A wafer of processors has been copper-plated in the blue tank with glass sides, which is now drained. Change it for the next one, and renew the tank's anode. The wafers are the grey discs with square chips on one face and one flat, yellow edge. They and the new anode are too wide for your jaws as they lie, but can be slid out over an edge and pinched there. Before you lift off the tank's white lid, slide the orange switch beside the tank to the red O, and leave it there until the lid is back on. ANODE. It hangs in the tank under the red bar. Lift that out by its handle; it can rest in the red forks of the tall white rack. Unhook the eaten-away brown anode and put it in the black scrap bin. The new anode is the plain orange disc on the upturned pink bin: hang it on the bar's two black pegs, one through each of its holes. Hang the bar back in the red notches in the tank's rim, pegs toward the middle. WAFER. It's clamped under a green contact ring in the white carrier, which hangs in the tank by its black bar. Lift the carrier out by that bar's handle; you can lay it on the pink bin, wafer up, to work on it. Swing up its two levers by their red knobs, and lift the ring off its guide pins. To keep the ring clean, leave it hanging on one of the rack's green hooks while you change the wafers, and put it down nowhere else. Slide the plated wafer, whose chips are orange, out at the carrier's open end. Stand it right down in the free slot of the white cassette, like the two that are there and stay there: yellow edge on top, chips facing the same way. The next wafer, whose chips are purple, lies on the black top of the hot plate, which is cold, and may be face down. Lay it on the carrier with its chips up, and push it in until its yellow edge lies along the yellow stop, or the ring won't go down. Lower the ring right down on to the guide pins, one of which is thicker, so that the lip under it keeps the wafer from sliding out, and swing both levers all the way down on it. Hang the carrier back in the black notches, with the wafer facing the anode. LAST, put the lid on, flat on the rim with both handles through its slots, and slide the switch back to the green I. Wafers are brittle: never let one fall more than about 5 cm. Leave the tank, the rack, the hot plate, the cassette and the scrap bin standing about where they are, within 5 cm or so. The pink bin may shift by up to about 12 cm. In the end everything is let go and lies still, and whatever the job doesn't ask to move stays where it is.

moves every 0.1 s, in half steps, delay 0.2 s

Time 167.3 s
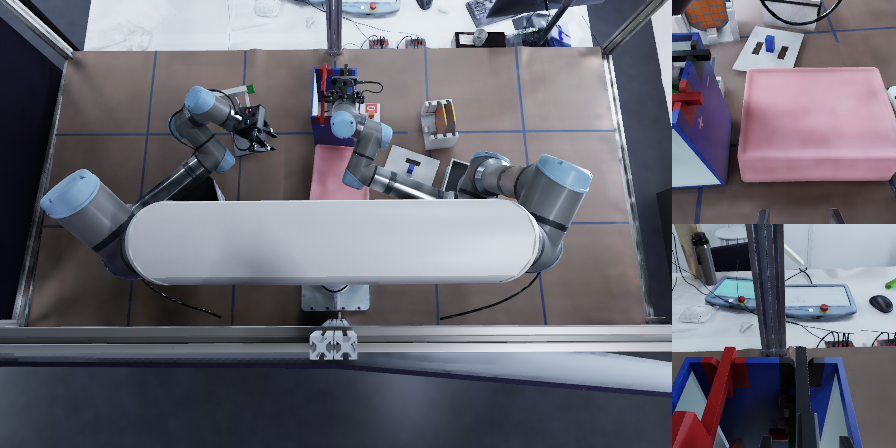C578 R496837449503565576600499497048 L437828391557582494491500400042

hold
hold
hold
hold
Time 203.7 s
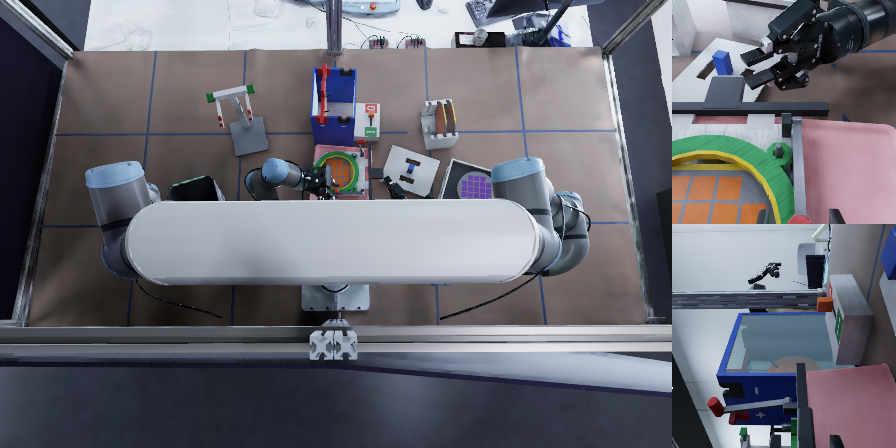C578 R536873376443500582500600500036 L491867360564577501501500400042

L498498500500502500460
hold
L498498504500500500467
L500500502500500500481
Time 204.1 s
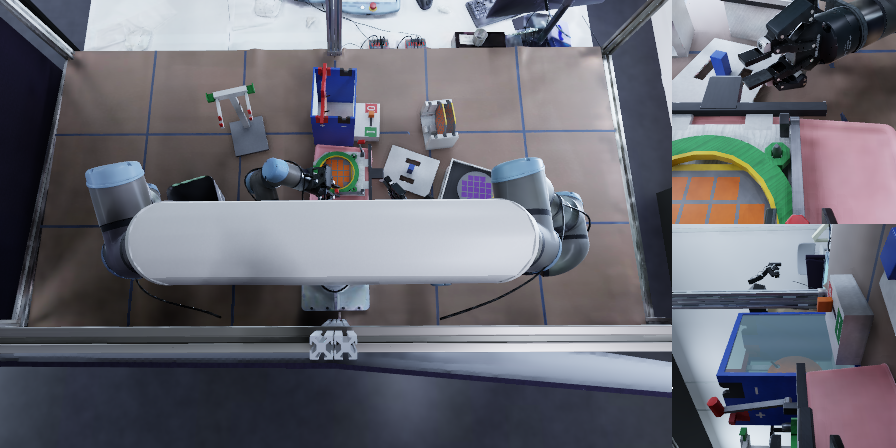C578 R536873376443500582500600500036 L491867360564576500500500400026

L500500502500500500484
L500500502500500500484
L500500502500500500484
L502492500500500512490
L504482500501500524490
L506472500499500536490
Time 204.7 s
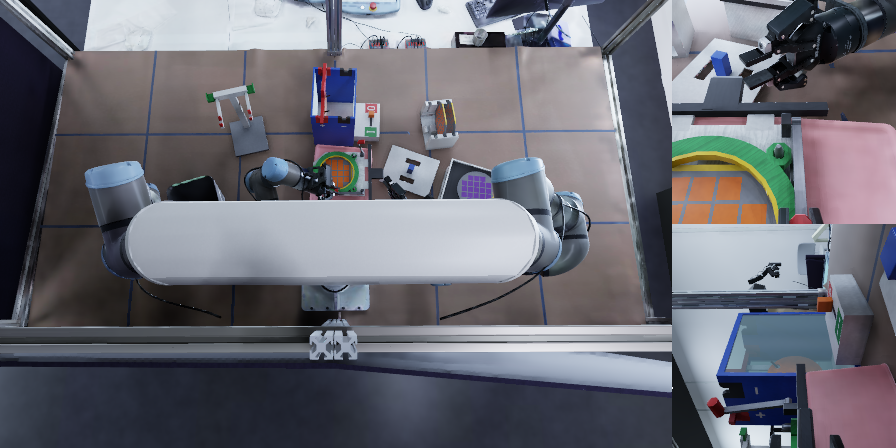C578 R536873376443500582500600500036 L490867360564577500500500400016

L508464500500500542490
L510460498500500546490
L510458498500500548490
L512458498500500550490
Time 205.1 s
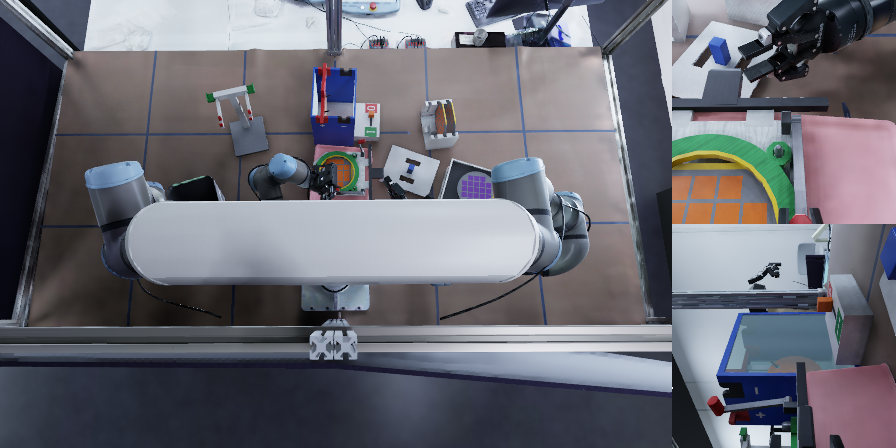C578 R536873376443500582500600500036 L491864360554584500500500400016

L514460495500500550490
L516460493500500550490
L518462493500500550490
L520462493500500550490
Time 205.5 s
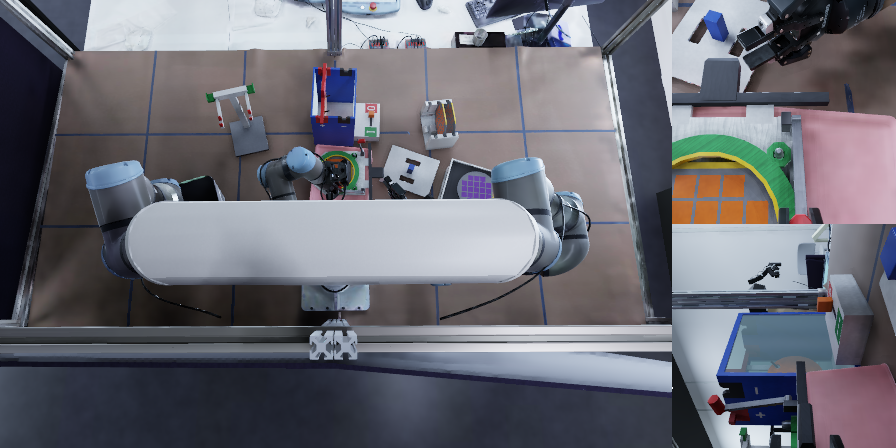C578 R536873376443500582500600500036 L493860361536593500500500400016

L522464495500500550490
L524466495500500550490
L526468495500502550490
L528468495500502550490
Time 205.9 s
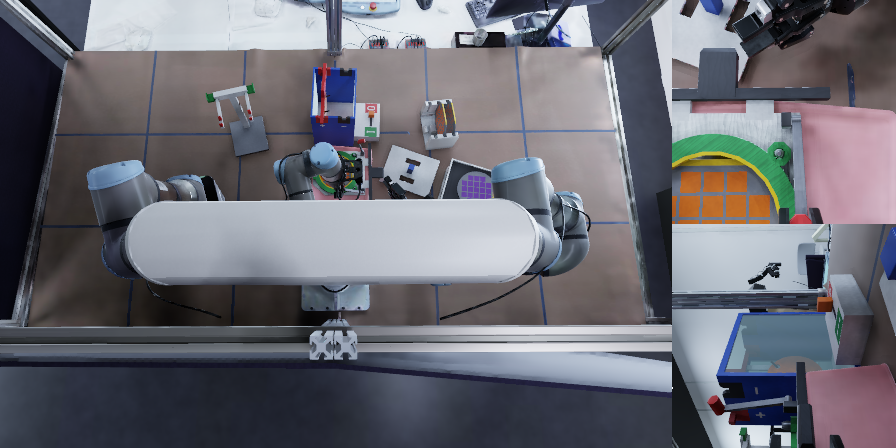C578 R536873376443500582500600500036 L495855361516599500501500400016

L530470495500502550490
L530472495500500550490
L532474495500500548490
L526480495499500538490
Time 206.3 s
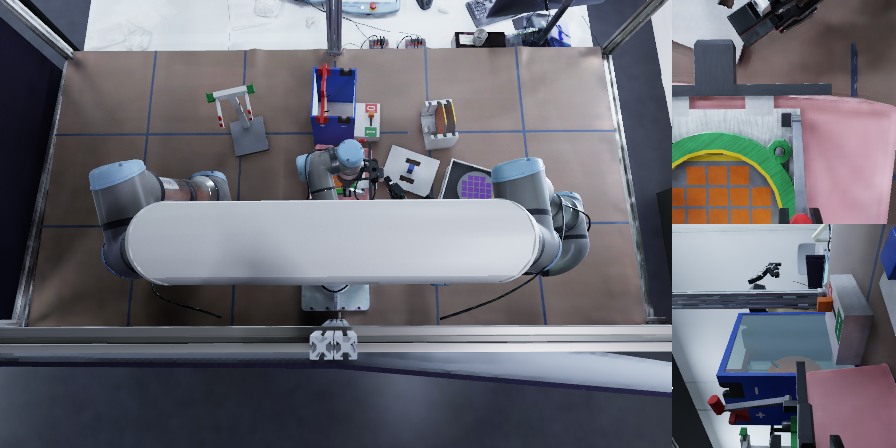C578 R536873376443500582500600500036 L498852361495600500500500400016

L524482495499500536490
L524484495499500534490
L522486495499500530490
L524488495499500530490
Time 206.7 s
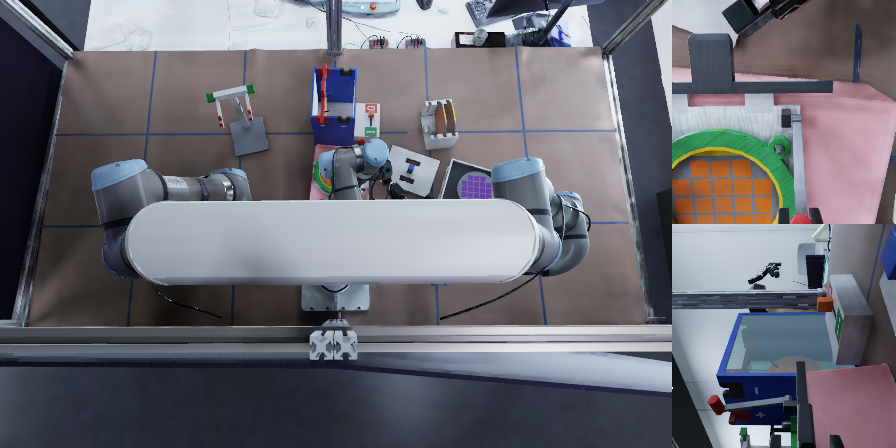C578 R536873376443500582500600500036 L501849361477597500501501400016

L522488495499502528490
L522490495499502528490
L520492495499502526490
L520492495499500524490
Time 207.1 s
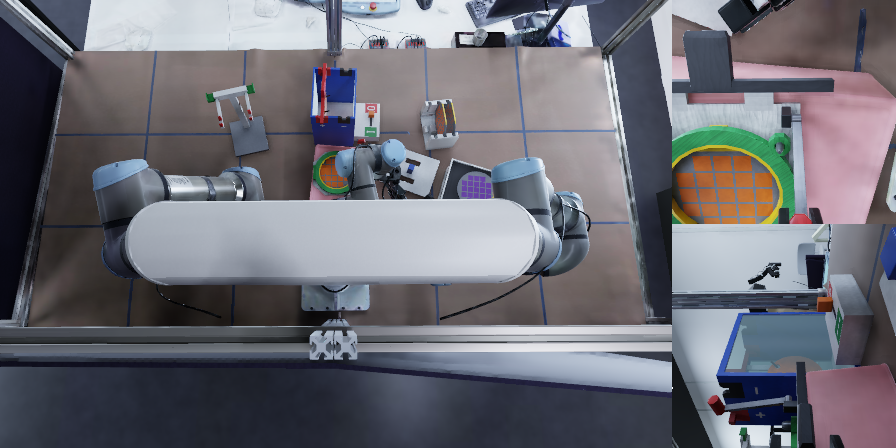C578 R536873376443500582500600500036 L504848361465594500501500400016

L518494495499500522490
L516494495499500520490
L516496495499500518490
L514496495501500516490
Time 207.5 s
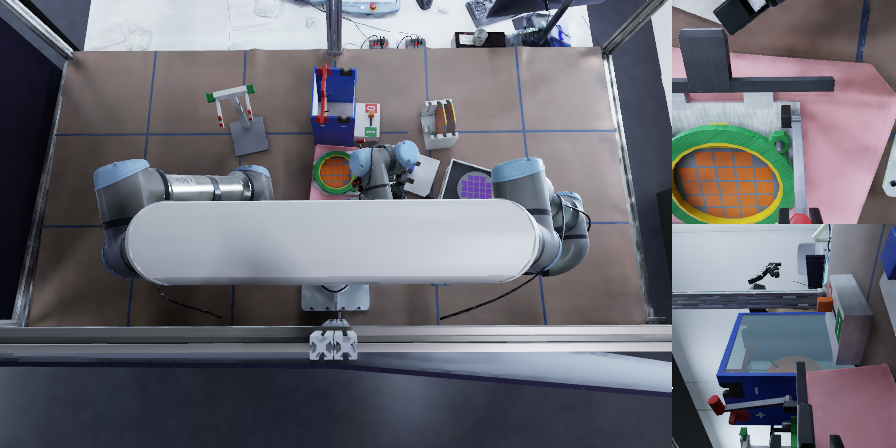C578 R536873376443500582500600500036 L506847361456590500501500400016

L514496495501500514490
L512498496500500512490
L510498496500500510490
L510498496500502510490
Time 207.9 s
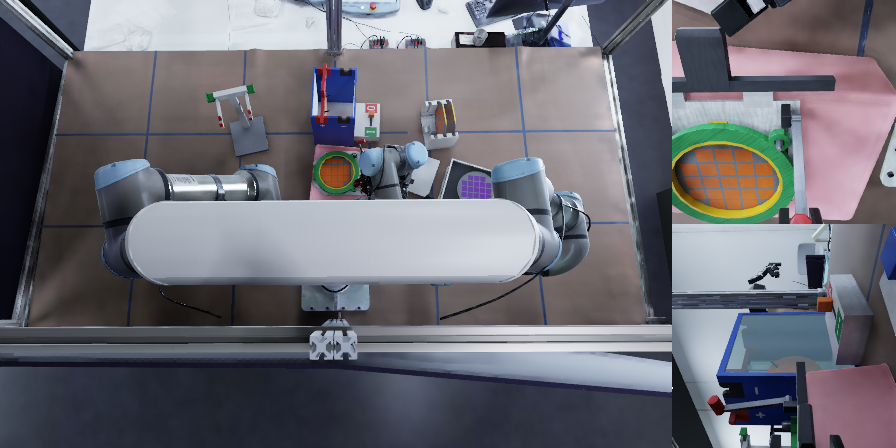C578 R536873376443500582500600500036 L507846361449586500501500400016

L510498496500502508490
L510498496498502510490
L510498496498500510490
L510498496498500510490
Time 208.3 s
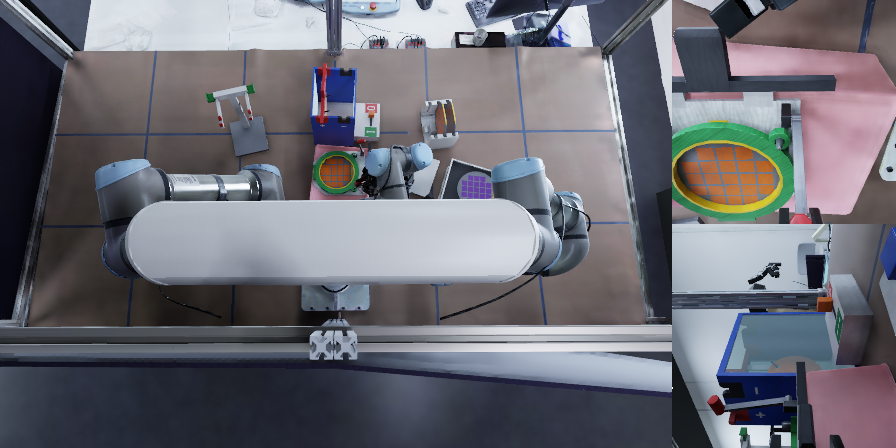C578 R536873376443500582500600500036 L508846361446584500501500400016

L510498496500500510490
L510500496500500508490
L510500496500500508490
L510500496500500508490
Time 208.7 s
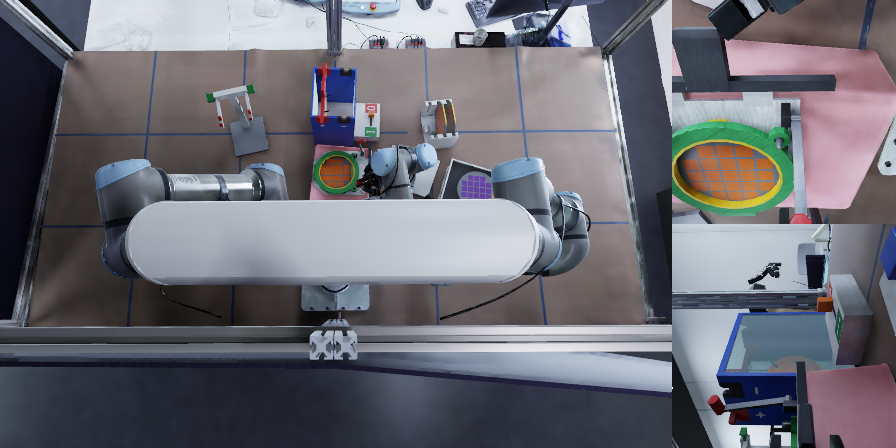C578 R536873376443500582500600500036 L509846361442582500501500400016

L508500496500500508490
L508500496500500506490
L506500494
L504500494
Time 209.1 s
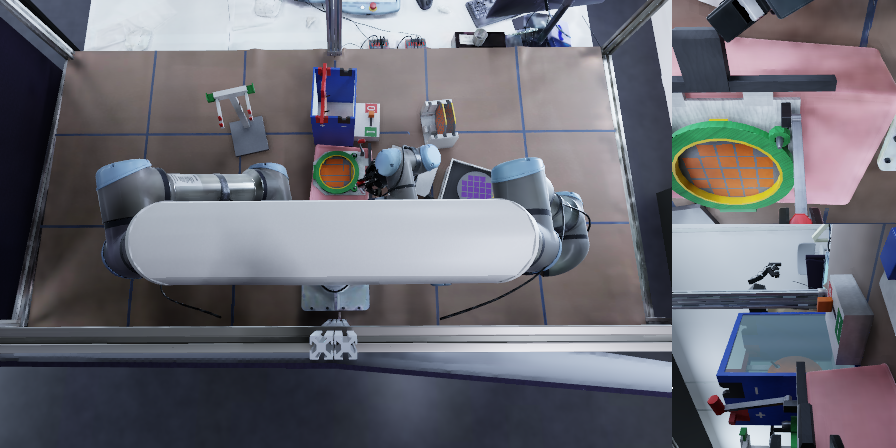C578 R536873376443500582500600500036 L510846361440580500501500400016

L502500494
L502500496
L502500496
L502500496
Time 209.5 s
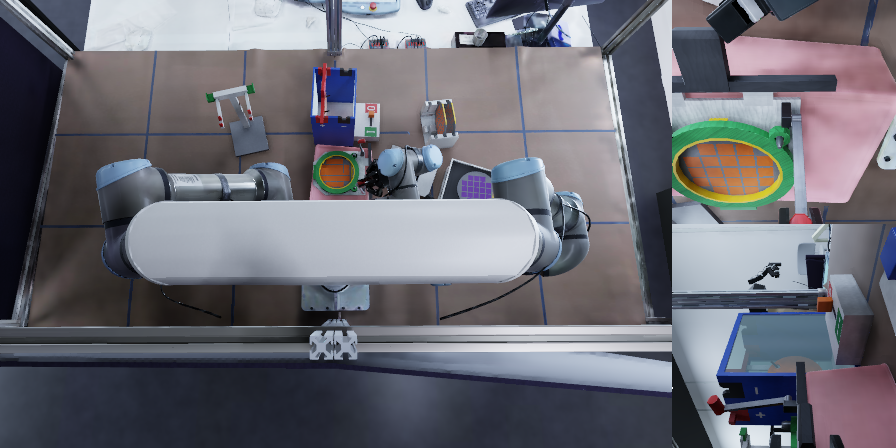C578 R536873376443500582500600500036 L510846361439579500501501400016

hold
L500500498500502500526
L500500500500500500526
L500500500500500500526
L500500500500500500526
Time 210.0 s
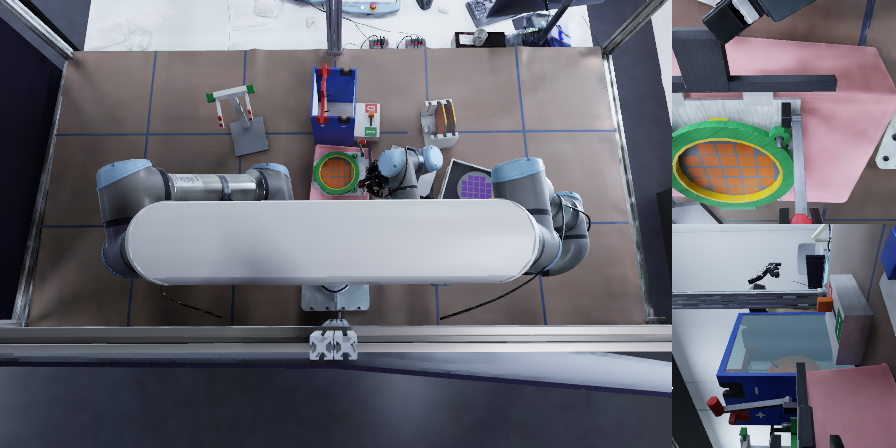C578 R536873376443500582500600500036 L511846360438579500501500400016

L500500502500500500523
L500500502500500500508
hold
hold
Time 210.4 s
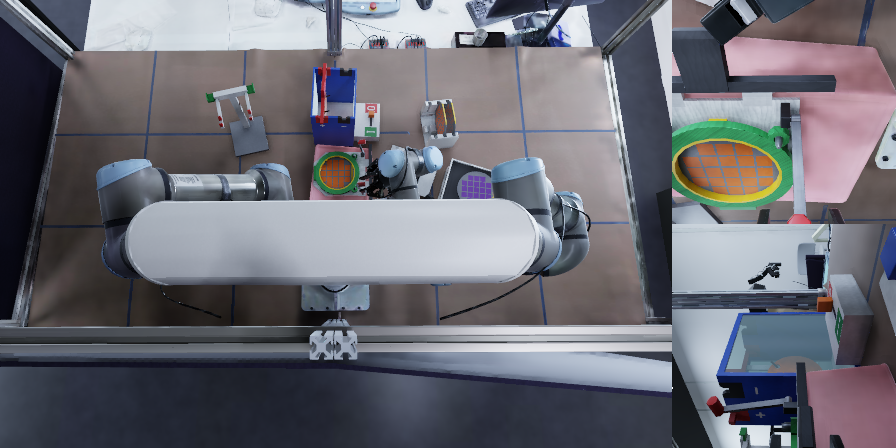C578 R536873376443500582500600500036 L511846360438579500500500400041

L510488504
L528462505
L536448505
L532454505
L522466503
L512480502
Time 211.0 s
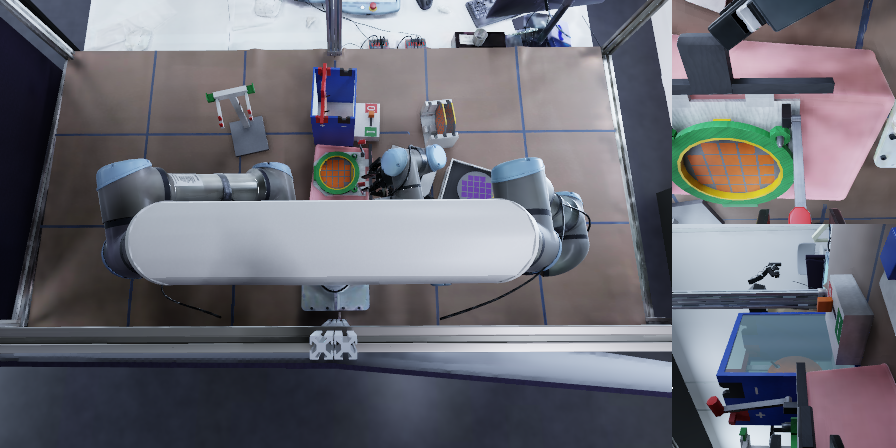C578 R536873376443500582500600500036 L513843360438579500500500400042

L506490500
L502494500
hold
hold
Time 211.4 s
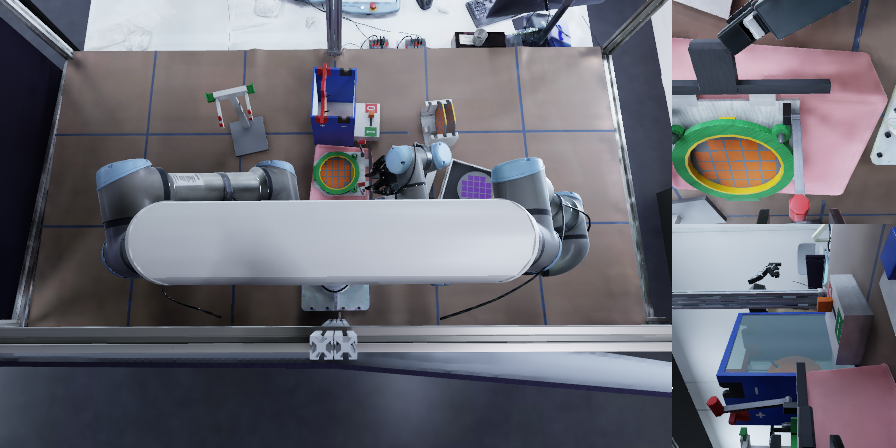C578 R536873376443500582500600500036 L515840360438579500500500400042

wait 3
L496500504502500498500
L488496512504500492500
L477490525505500486500
L460484540509502478500
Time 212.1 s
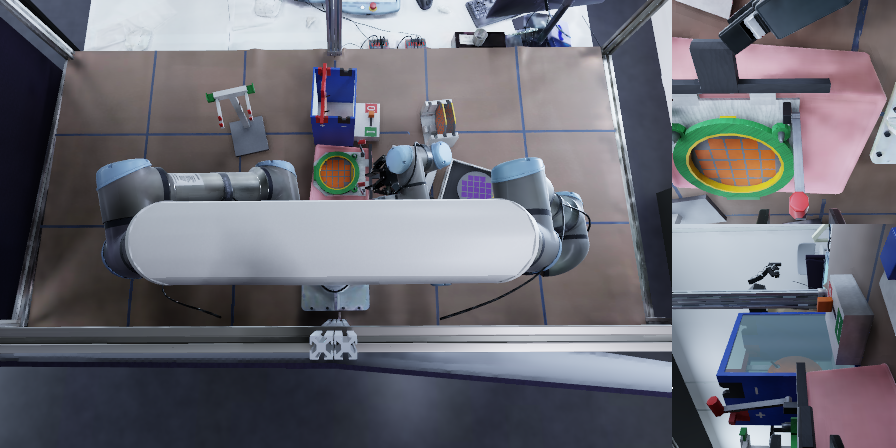C578 R536873376443500582500600500036 L516839360439579500500501400042

L444474548511504472500
L432466553513504467500
L424460551515504467500
L426460543513504471500
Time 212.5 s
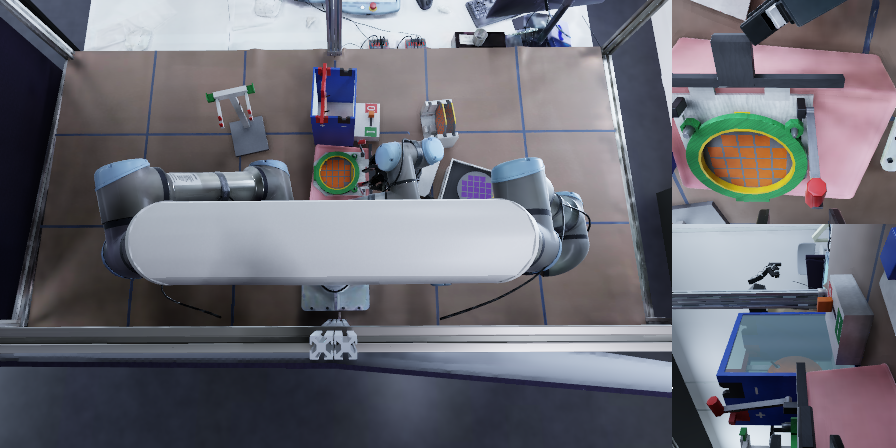C578 R536873376443500582500600500036 L512837364445584503500504400042

L437466532511504478500
L455476522507504486500
L472486513506502492500
L484494507
